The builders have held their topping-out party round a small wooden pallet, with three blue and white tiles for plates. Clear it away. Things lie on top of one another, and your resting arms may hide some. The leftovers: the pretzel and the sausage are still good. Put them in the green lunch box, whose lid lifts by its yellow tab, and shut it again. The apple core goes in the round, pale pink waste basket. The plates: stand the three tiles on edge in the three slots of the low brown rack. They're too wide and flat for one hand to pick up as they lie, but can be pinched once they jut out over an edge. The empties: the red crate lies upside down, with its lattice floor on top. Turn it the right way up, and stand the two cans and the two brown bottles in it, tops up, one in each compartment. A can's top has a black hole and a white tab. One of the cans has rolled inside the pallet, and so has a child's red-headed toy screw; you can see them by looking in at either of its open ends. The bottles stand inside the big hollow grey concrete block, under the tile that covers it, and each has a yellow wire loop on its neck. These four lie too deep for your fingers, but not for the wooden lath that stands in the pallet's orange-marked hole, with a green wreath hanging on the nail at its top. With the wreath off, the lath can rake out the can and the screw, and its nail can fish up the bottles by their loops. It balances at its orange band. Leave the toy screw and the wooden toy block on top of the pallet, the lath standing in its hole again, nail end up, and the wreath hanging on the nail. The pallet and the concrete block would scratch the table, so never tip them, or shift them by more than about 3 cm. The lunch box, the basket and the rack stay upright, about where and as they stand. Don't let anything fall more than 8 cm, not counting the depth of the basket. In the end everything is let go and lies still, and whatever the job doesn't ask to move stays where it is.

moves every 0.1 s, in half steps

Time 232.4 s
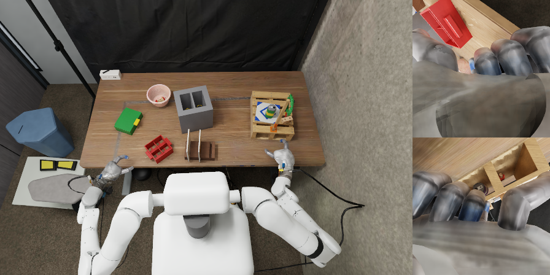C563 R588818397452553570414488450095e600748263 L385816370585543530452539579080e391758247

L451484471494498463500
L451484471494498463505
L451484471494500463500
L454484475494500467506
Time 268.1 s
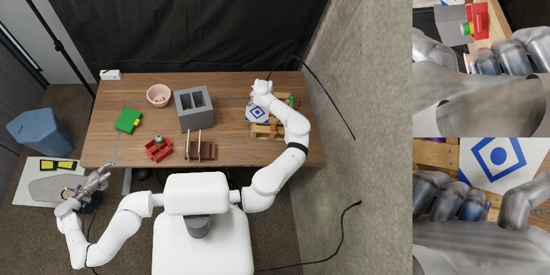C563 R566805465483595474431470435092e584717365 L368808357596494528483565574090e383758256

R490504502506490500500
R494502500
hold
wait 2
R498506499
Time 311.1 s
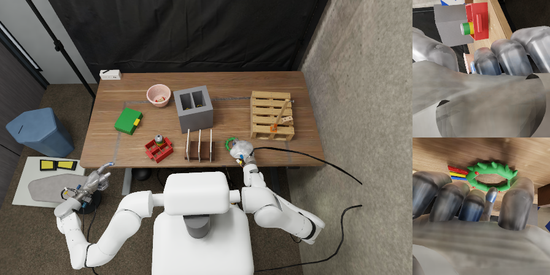C563 R532830402462588530458513410029e597762283 L368808357596494528483565574090e383758256

R502468501
R502488501
hold
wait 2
R531490504506508507500
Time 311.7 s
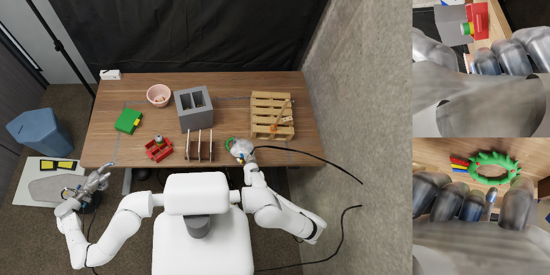C563 R532827402461587531457513410029e598760282 L368808357596494528483565574090e383758256

R556480510513514516500
R567480510513516516500
R573480511512518514500
R573476511513520516500
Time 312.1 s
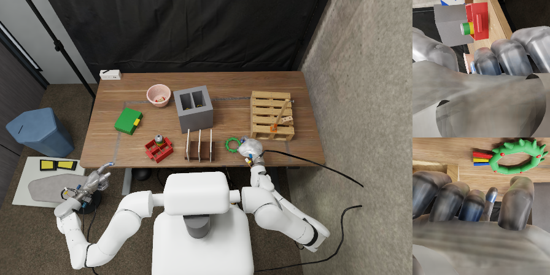C563 R544822405455578543446515417029e598759275 L368808357596494528483565574090e383758256

R567480510512518514500
R569482511512520514505
R571478512515522517505
R561482510512520514500
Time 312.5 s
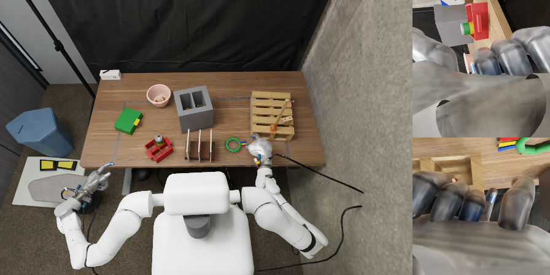C563 R557817407454569556434515427032e594760269 L368808357596494528483565574090e383758256

R561482510511522511500
R566476512514524514500
R551484508511520511500
R553484509511522511500
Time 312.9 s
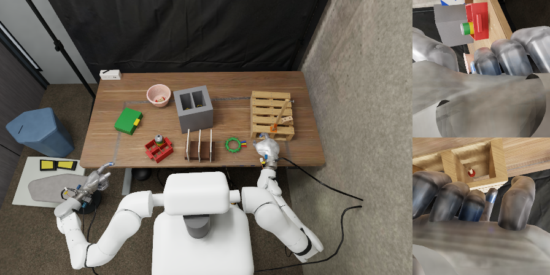C563 R567814409458560568422515439033e590763266 L368808357596494528483565574090e383758256

R562478513514528514500
R547484511511520511500
R545484512511522511500
R556480512514528514500
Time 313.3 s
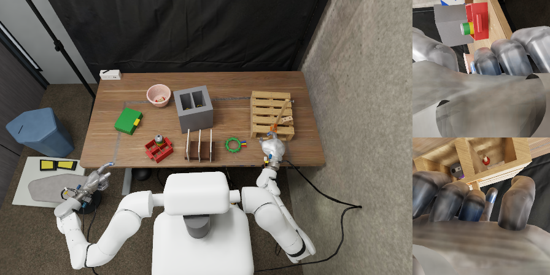C563 R578810411465551579412511454033e584767265 L368808357596494528483565574090e383758256

R541486511511520511500
R535488510511518509505
R538486512513522510505
R530490510511520511500
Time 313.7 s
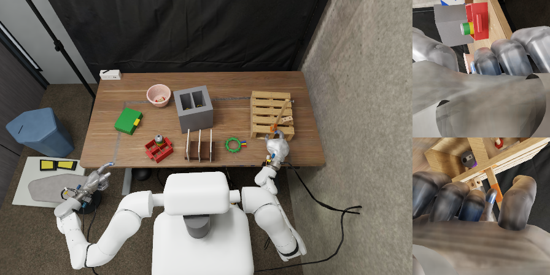C563 R585807412474542587406508468037e577772266 L368808357596494528483565574090e383758256

R524496510511520511500e445534512
R520498508513522510500e436538514
R520498508513520510500
R510498508508512508500
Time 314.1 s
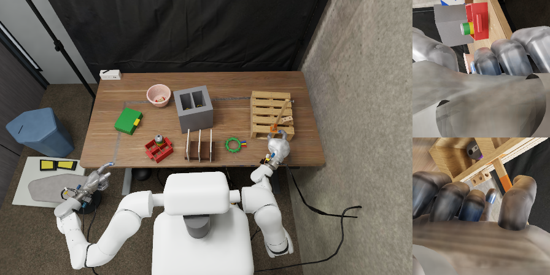C563 R590806414483533593402504481037e567778269 L368808357596494528483565574090e383758256

R505504509510514508500
R507506509517522511500e418534531
R502510510513518510500e414532529
R504510510514522512505
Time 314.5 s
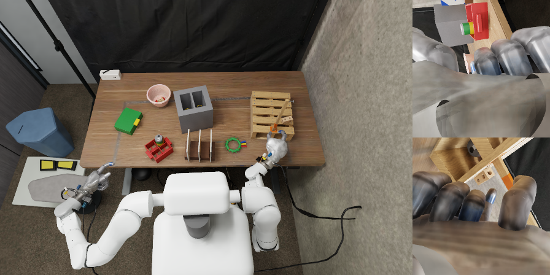C563 R591807415494524597400499494038e555783274 L368808357596494528483565574090e383758256

R511506511519526512505
R502506512515518511500
R496506509505506504500e453508520
R498504504e465502505
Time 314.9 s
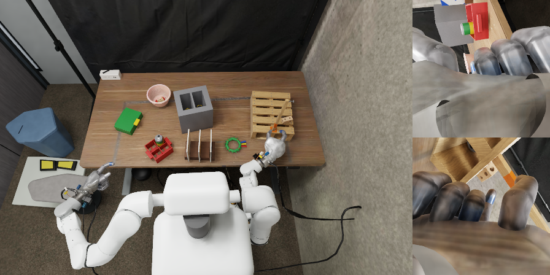C563 R591808417502516599400495503041e547786280 L368808357596494528483565574090e383758256

R505504498
R505500498
hold
hold
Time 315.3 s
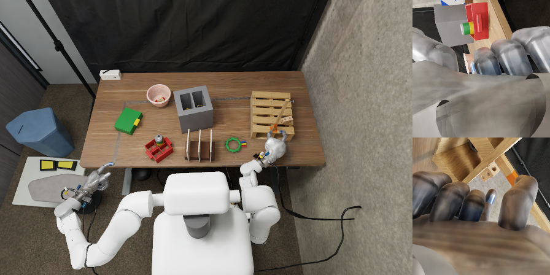C563 R592808416503516599400494504041e545786281 L368808357596494528483565574090e383758256

hold
R498504514
R499510528
R500512537e470508542
R502512538e465506544
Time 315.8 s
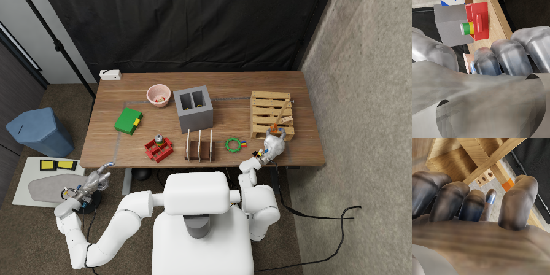C563 R591810422502516599400495503041e543787285 L368808357596494528483565574090e383758256

R505516535501504503500
R508514534
R502508522499502502460
R501502507500502500460
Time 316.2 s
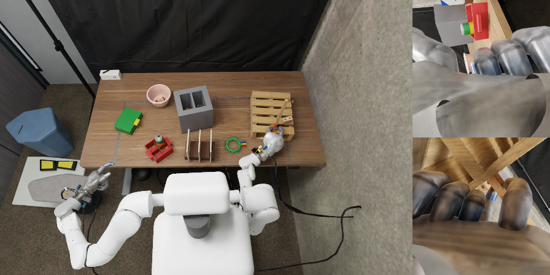C563 R591812427504516599400494505012e541788292 L368808357596494528483565574090e383758256

R502502501500500500487
R500502500500500500492
R500502500500500500492
R501502498500500500492
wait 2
R500484500
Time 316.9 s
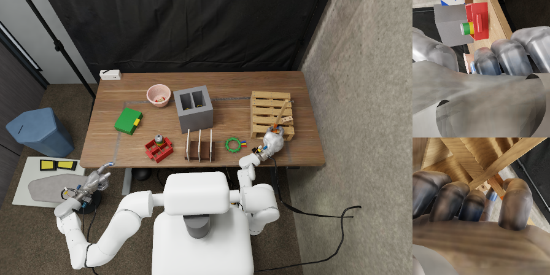C563 R591812427504516599400494505011e540788292 L368808357596494528483565574090e383758256

R500466500
R501450498e479498487
R500446500e479498487
R503448499
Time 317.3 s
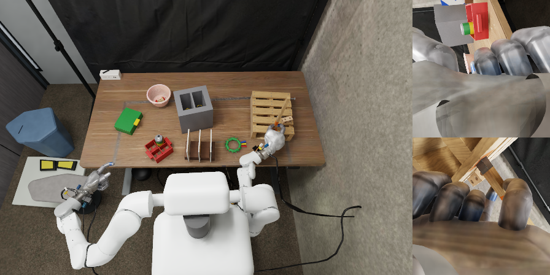C563 R591805427503517598400494504011e538787290 L368808357596494528483565574090e383758256

R500448500
R500450485
R497456471
R497476477
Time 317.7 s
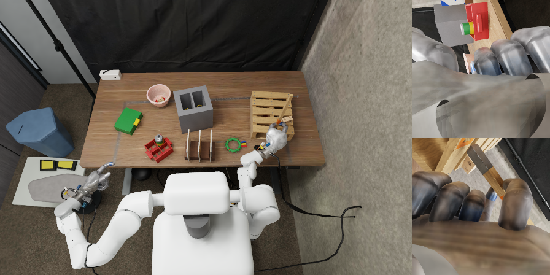C563 R592797424504516599400494505011e537787286 L368808357596494528483565574090e383758256

R498490490
R496494498
R496494500
R497494501
R497496501
R497496501
hold
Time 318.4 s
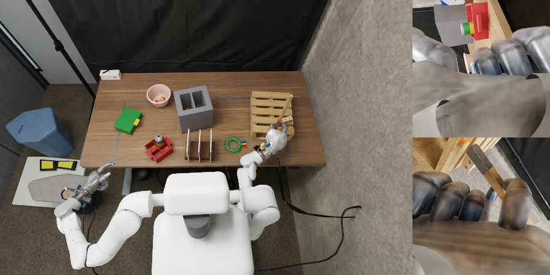C563 R591796423504516599400494505011e537786284 L368808357596494528483565574091e383758256

hold
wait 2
R504502486494484498492
R507502473490470494492
R519504458488466488492
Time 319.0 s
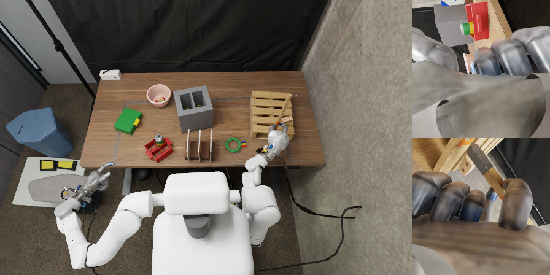C563 R591796421490520597401496490011e543785277 L368808357596494528483565574091e383758256

R522504457488464488492
R519504458487466490492
R518504456486468492492
R511504457484470498492
